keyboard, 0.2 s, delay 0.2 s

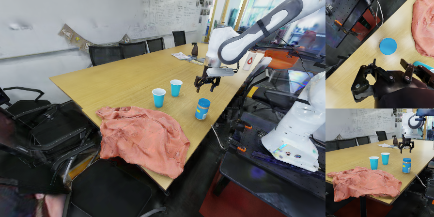R 277 391 682, 1 100 0, -99 1 -16, 88. Camera 565, 2 61 79, 100 -4 0

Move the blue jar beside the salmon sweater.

> f13 s1
